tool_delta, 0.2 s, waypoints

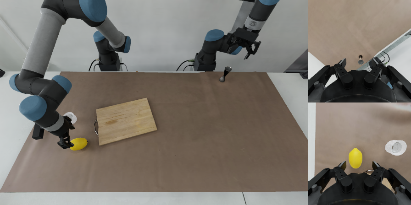R -405 705 267, 0 100 1, -24 -1 97, 85. L 452 504 657, 2 100 1, -76 1 65, 85. Camera 804, 1 83 56, 100 -1 0

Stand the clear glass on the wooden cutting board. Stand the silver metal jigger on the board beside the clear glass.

R501500495501500500501
